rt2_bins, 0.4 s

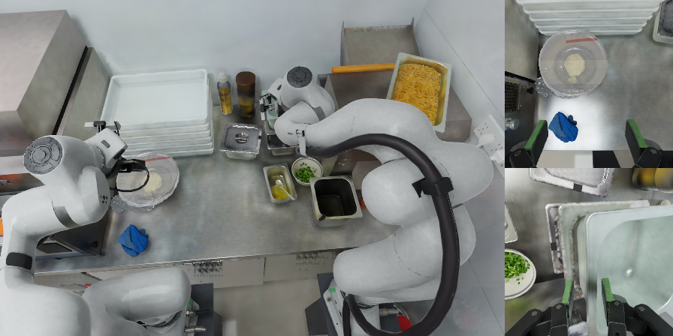R 609 -162 266, 38 -6 -92, 92 5 38, 37. L 345 376 395, 47 1 -89, 0 -100 -1, 91. Camera -123 23 1099, 53 -3 -85, -8 -100 -2

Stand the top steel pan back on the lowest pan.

0 128 128 127 128 128 129 154 128 128 128 128 128 128 0
